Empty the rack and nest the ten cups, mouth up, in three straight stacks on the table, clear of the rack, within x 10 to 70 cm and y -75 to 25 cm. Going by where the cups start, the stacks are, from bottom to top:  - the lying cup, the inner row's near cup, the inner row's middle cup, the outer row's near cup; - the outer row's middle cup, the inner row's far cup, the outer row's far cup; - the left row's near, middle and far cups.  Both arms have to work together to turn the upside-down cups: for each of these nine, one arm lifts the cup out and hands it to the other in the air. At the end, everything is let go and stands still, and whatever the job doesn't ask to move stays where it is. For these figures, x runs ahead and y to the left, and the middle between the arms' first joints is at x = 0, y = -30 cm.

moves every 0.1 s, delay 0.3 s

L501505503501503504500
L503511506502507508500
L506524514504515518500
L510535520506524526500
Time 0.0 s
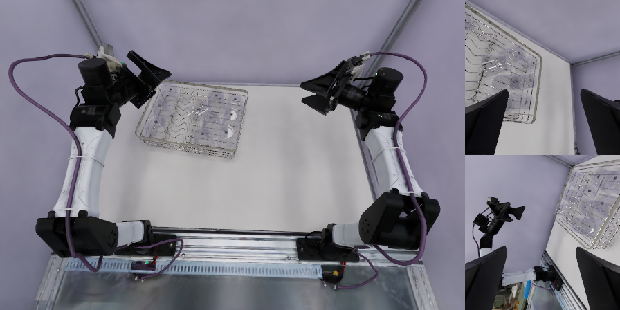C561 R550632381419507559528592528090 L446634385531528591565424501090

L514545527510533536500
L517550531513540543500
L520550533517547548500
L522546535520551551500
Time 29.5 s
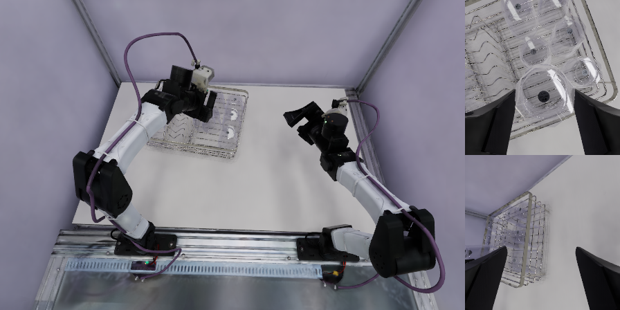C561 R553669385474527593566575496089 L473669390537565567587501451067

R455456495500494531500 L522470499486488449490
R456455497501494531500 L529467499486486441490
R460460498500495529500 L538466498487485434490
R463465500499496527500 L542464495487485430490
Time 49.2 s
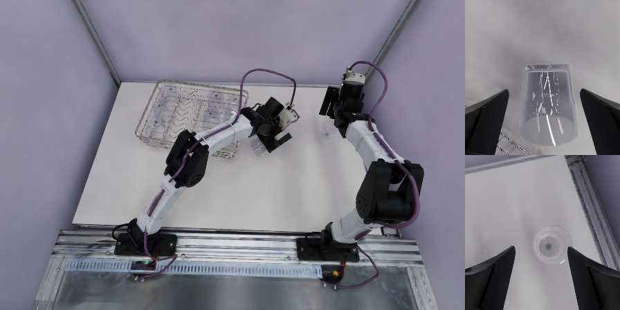C561 R597676404526550582596498471068 L535711388547579540549514414089

L500506499497499499500
L500502498
hold
hold
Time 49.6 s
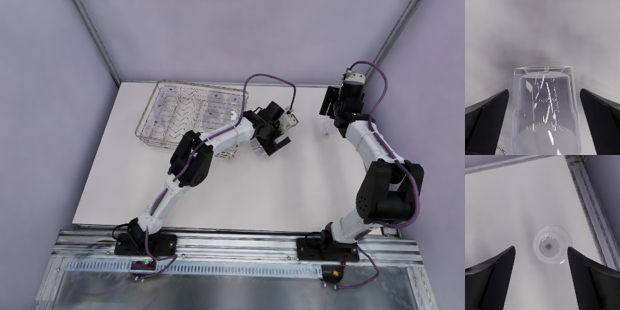C561 R597676404526550583596498471068 L535717388545581537548513414089

L500500499498499499461
L500499499498499499461
L500498499498499499471
L499497499498499499477
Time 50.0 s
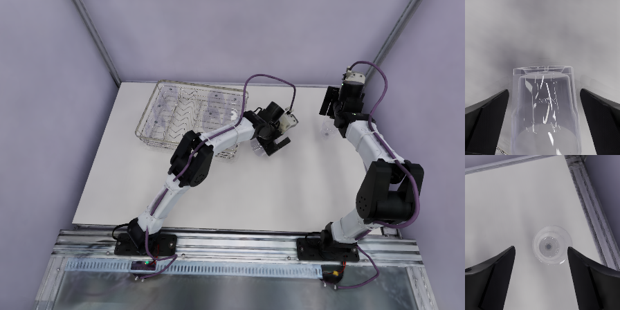C561 R597676404526550583596498471068 L535717388545581537548513414085

L499485499499499500477
L500474499499500500477
L500451500501500498490
L500434500502500496490
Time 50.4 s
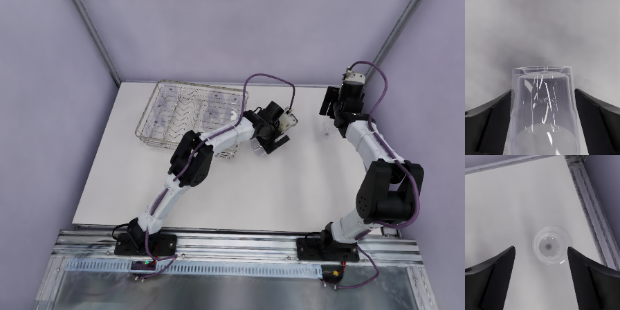C561 R597676404526550583596498471068 L535717388545582536549511414074

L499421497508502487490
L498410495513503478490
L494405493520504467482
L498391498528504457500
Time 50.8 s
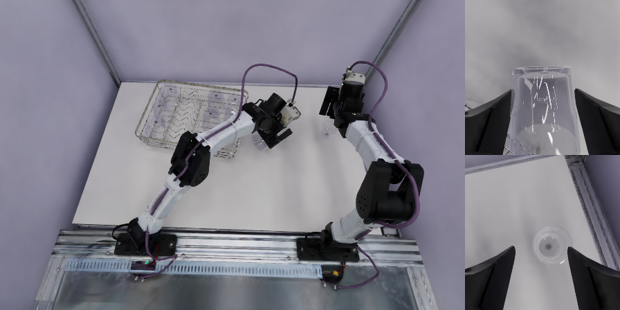C561 R597676404526550583596498471068 L537706389547580537550511414072

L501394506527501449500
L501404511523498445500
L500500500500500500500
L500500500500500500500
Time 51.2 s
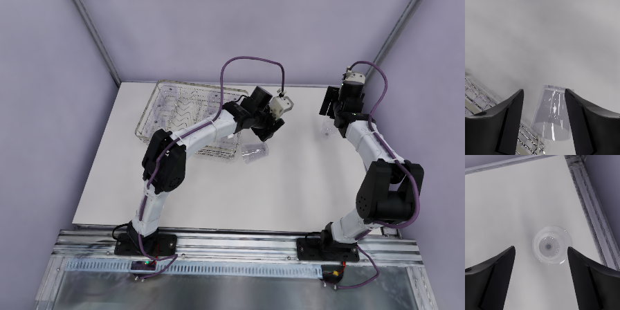C561 R597676404526550583596498471068 L532688385564563544551508414051

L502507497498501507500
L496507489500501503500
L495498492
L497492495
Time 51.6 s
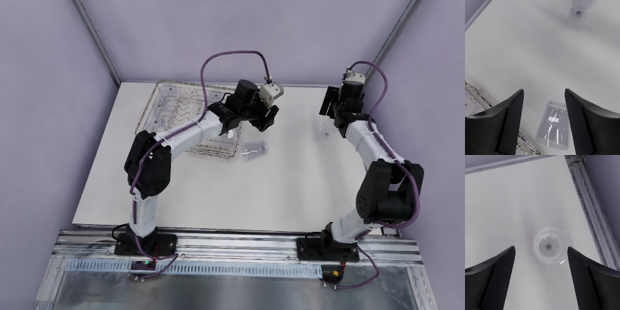C561 R597676404526550583596498471068 L532679389574546549554503416051

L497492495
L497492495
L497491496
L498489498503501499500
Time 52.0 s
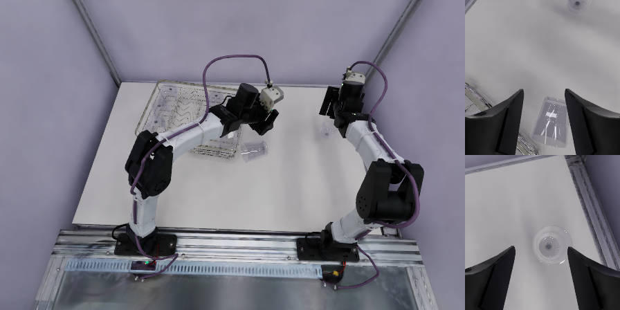C561 R597676404526550583596498471068 L531681388573549548554502416051

L500491499
L501496500
L502501500
L502503500
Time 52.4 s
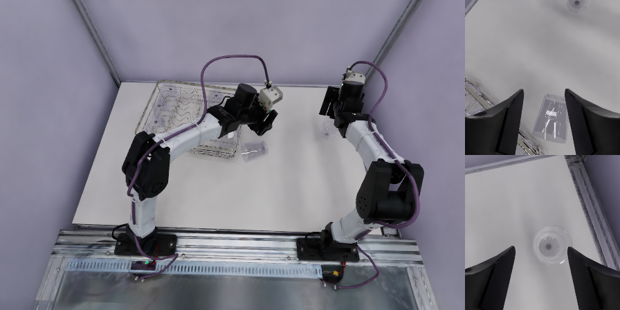C561 R597676404526550583596498471068 L530680387573548549554504416051

L502503500
L501503500
L501503501
L501503500
L500507499499501504540
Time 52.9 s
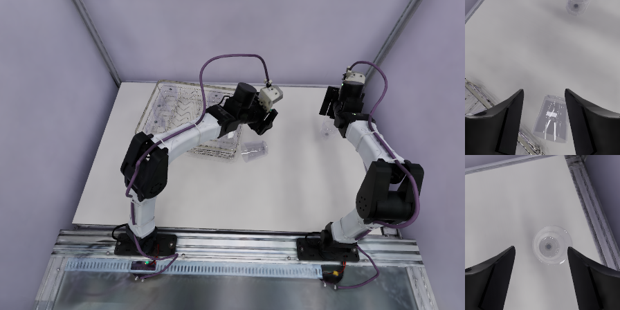C561 R597676404526550583596498471068 L530678387574547549553505415051

L500511497499502508540
L499520493498504517529
L497527491496506525500
L496534490495508532500
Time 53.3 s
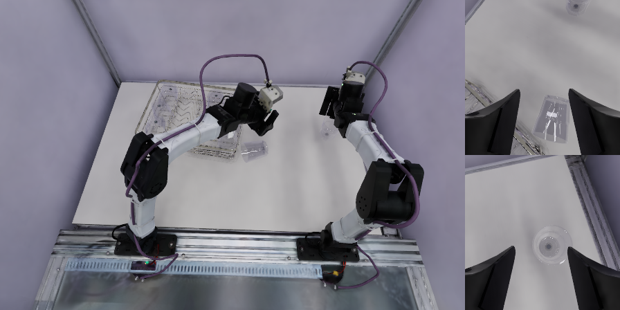C561 R597676404526550583596498471068 L530679386574547549553505415074

L491543487494508538500
L485547485493507539500
L482546483493507537500
L480537486494505529500
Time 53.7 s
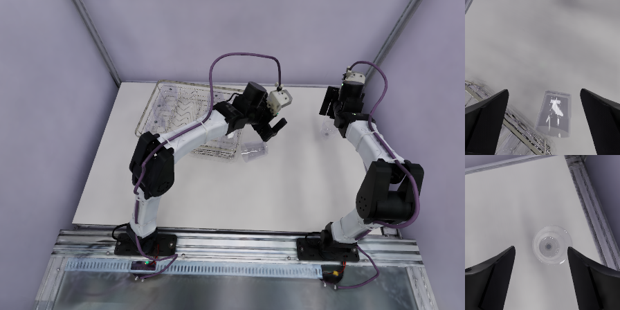C561 R597676404526550583596498471068 L533681385568558545545515412090

L480526490495503521500
L483517495496501514500
L488509498497499509500
L492508500498499506500
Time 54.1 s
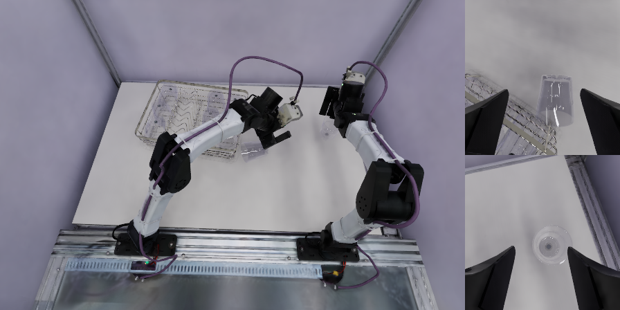C561 R597676404526550583596498471068 L532690381552576538533524409090

L494509499498499505500
L495509499498499505500
L496509499498499504500
L497506500498500503500
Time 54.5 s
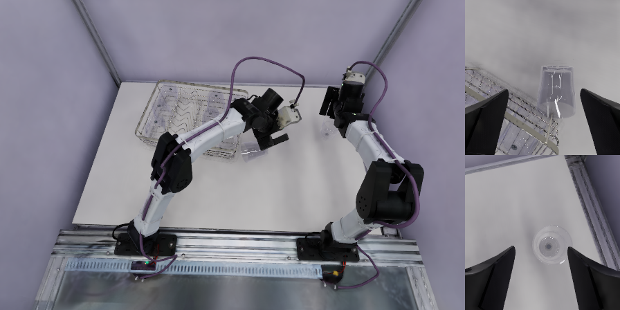C561 R597676404526550583596498471068 L529691380547580538531525408090

L498502499
hold
L501497500
L501498501
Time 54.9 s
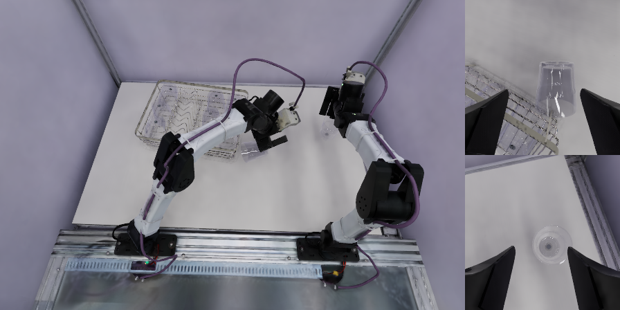C561 R597676404526550583596498471068 L528694380543583536530524408090

L501498501
L501498501
hold
hold
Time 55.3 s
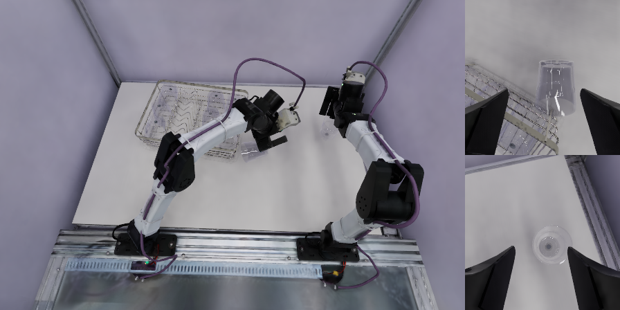C561 R597676404526550583596498471068 L528693380543583536530524408090

L500503500
L500506500499500500500
L500514499498500502500
L499522499497500503500
L499531498495500505500
L498536498494500505500
L497535497494500505500
L497531497495500505500
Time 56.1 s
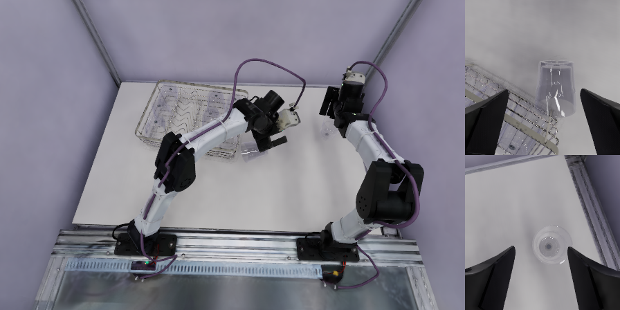C561 R597676404526550583596498471068 L528695380542584535530524408090

L498527497496500504500
L498527497496500504500
L497528497496500504500
L497529497496500504500
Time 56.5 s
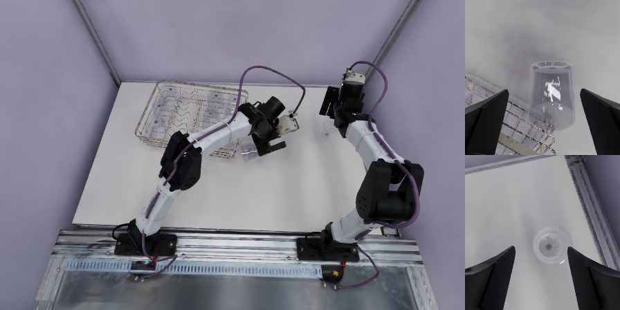C561 R597676404526550583596498471068 L527704380538587532529521407090

L497529497496500504500
L498530497496500504500
L498527498496500504500
L498522498497500503500
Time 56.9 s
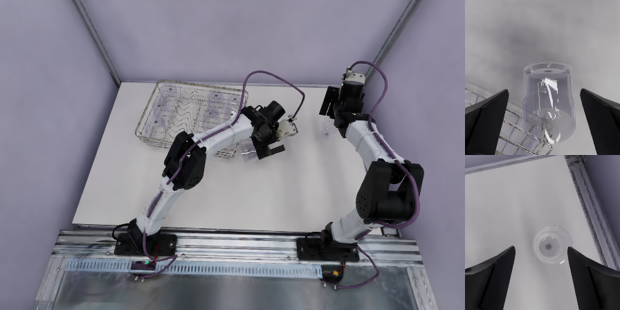C561 R597676404526550583596498471068 L527710379535589529528520406090

L499513499
L500505500
L500502500
hold
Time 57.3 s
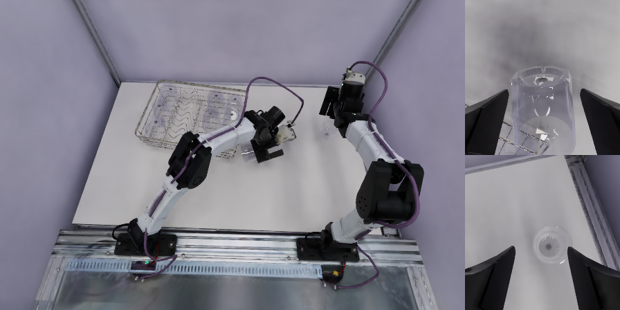C561 R597676404526550583596498471068 L526717379531592526527517405090

L500502500
L500502500
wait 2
L500502500
L500502499
L499502499
L499502499
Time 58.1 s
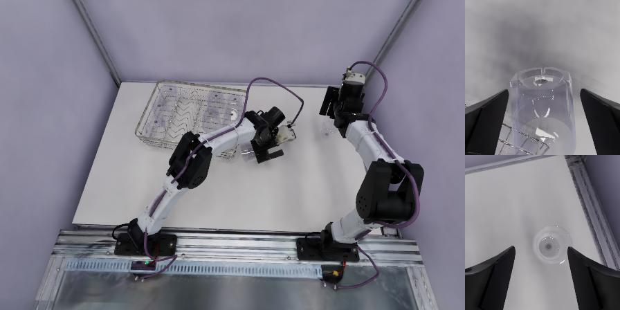C561 R597676404526550583596498471068 L526718379531591526527517405090

L499502499
L499502499499500500461
L499502499499500500461
L499502499499500500471
L500502498499500500481
L500502498499500500481
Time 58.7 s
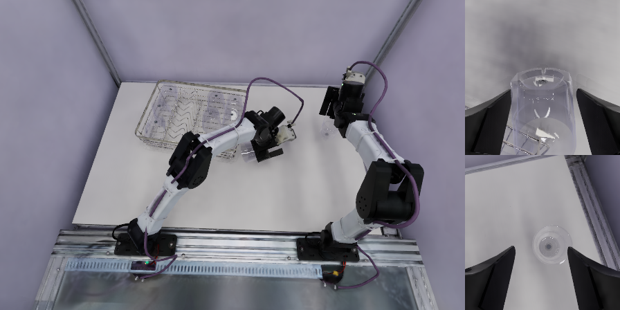C561 R597676404526550583596498471068 L527717379531591526527518405075

L500502498499500500481
L499502498
L499502498
L499502498
L499502498
L500502498
L500502498
L500502498
L499502499
L499502499
L501498498
L502495497500500498490
L506479496501501495490
L509463496502501492490
L512438495503502489490
L514414495504502486490
L513392498507502482490
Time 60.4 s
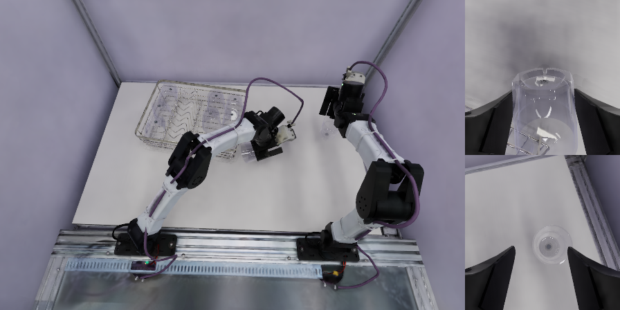C561 R597676404526550583596498471068 L527717379532591526527518405070

L513376502511502478490
R499499500501499499522 L508378502511501475490
R497499499501499499522 L503388501510501474490
R488495497505494495517 L497408505504496472490
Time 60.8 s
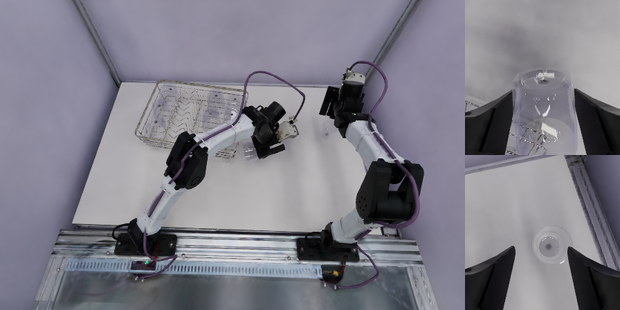C561 R597676404526550583596498471068 L529707377539589523526513404070

R479490495509489490500 L492423511499492469490
R463481492515481483500 L486433518491485465490
R452466492522475477500 L485435522485480461490
R441453493530468472500 L483429526480475455490
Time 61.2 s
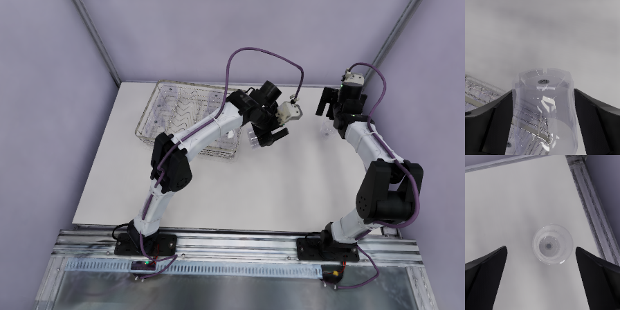C561 R596679403525550583596497473089 L530684376557578525528510404070

R434447493535464468500 L481422526477473450490
R426445492539459464500 L478419526474470446490
R419442490542456461500 L476415526473469443490
R414439487544453459500 L475417525473469441490
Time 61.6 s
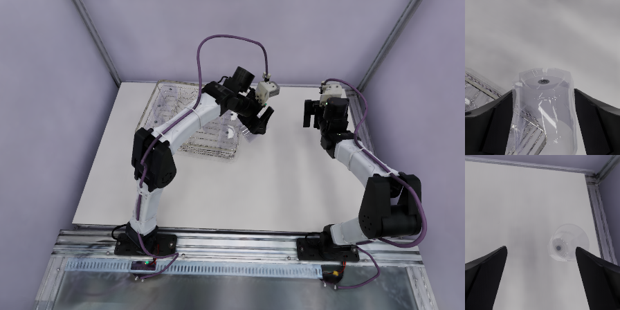C561 R580677399511536593598480496089 L522678382571566524548480415070

R411436484546452459500 L474418523473469440490
R410436481546451459500 L475421521476470442490
R410443477545451460500 L476421519479471444490
R413455476541454461500 L479422516484474450490
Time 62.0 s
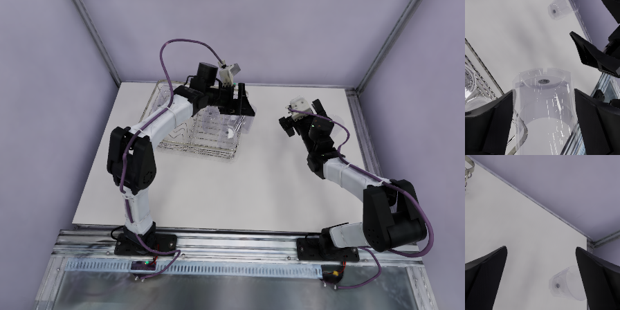C561 R555669395477509597580445524089 L511672389583543534555432452070

R416459477539455462500 L480424513488476455490
R425459479536460467500 L483428513494480464490
R433466479531464470500 L484434512499482471490
R448482481522471476500 L488440510504487480490
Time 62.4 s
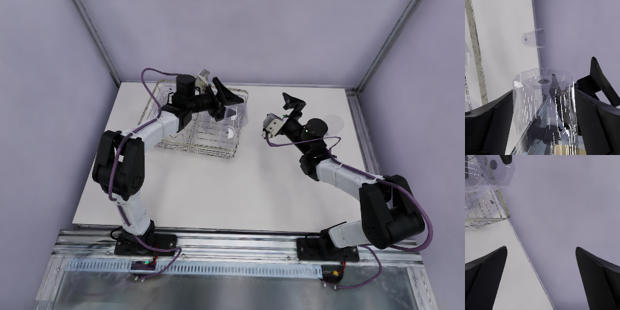C561 R529657389436495577540412527089 L505667393584523549529404496070

R459494484515477480500 L490447508508490486490
R475502488508485486500 L492451507510493491490
R485504492504490491500 L492454505511494493490
R489503493501493495500 L493456504511495495490
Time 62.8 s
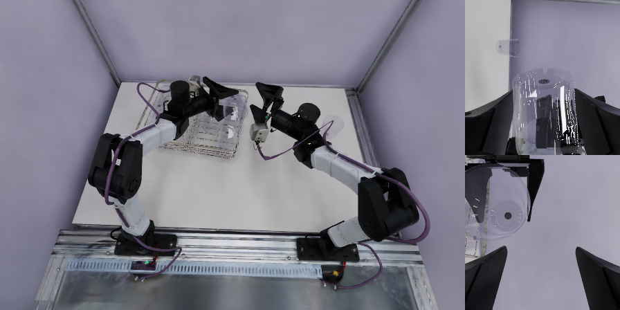C561 R511647384414495552509401506089 L503662394580514558508401512070

R491500494500494497500 L493457504512495495490
R492498496500495498500 L494460503511495496490
R493497497500496498500 L496468503509496497490
R495497498 L498481504506498498490
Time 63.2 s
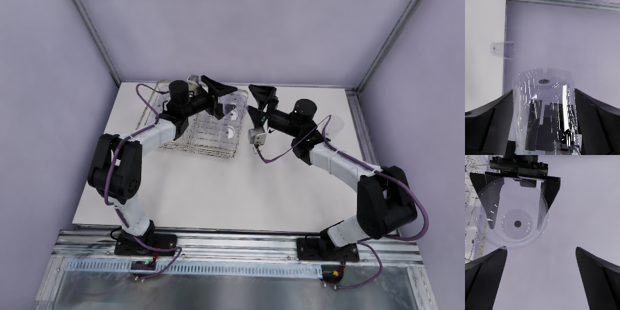C561 R508648383411501546500400501089 L502659395579511560504401512070

R496499499 L500492504
R498501499 L501500503
L501505502
L501507502
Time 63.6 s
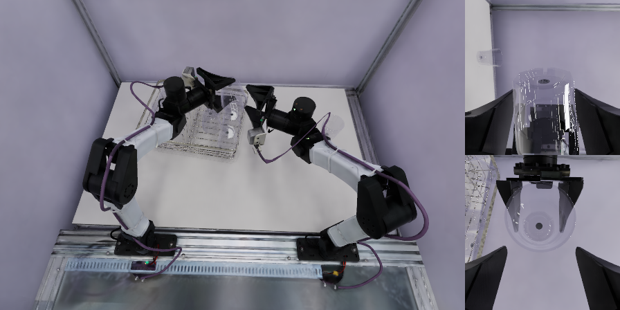C561 R507647382410502543498400501089 L501649395577502563500400503070

L501507502
R501498501 L501507502
R501498501 L501507502
R501498501 L501508502
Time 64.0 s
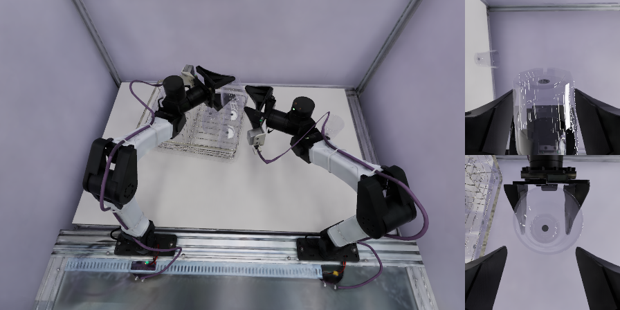C561 R506648381409503542498400502089 L501648396577500564499400502070

L501507502
L501506501
L500503500
hold
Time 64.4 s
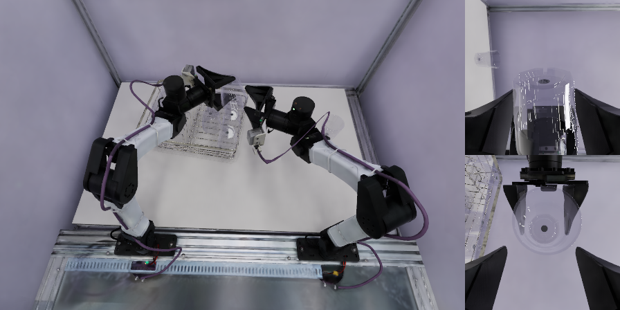C561 R506648381409503542498400502089 L501649396577501564499400502070

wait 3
R500499500
R493498500
R487498499
R478499499
R473501499
R477503501
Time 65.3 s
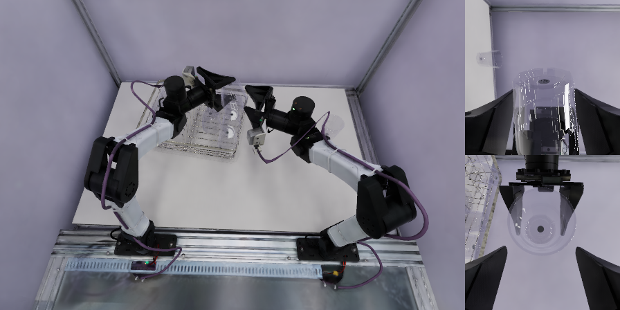C561 R506647381409502541498400501089 L501650396577502564500400503070

R482502503499503500500
R492501504499504501500
R497500505500504501500
R501500504500503501500
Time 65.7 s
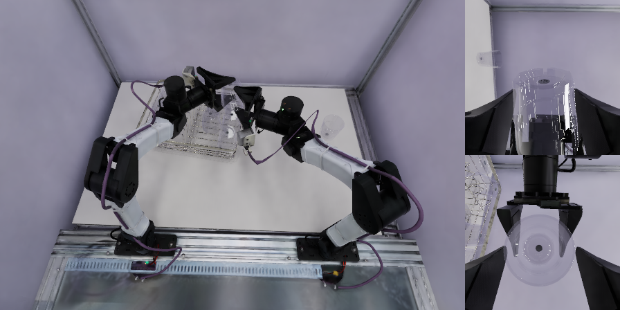C561 R497648380408503539498400501089 L501650396577502564500400503070

R501500503
R501500502
R501500502
R500501502
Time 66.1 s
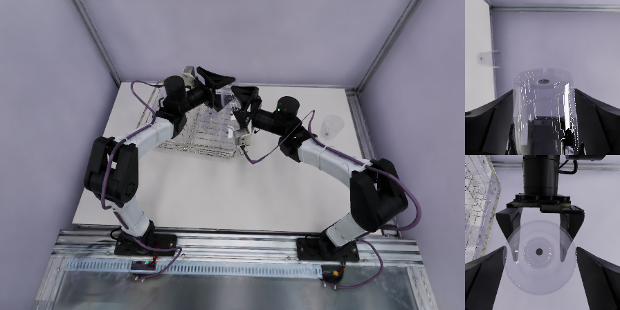C561 R496648381409503540498400501089 L501650396577502564500400503070

hold
R500502500
hold
hold
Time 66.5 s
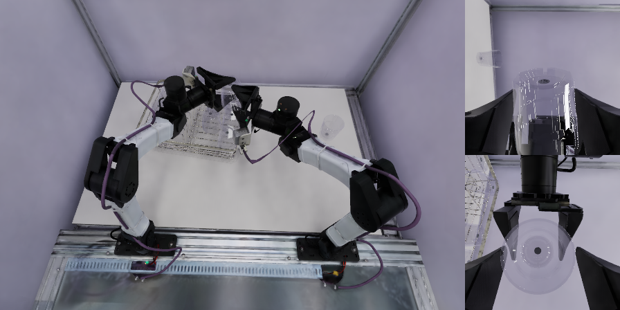C561 R496647381409502542498400501089 L501650396577502563500400503070

hold
R500501499499500500479
R500500499499500499479
R500501499499500499484
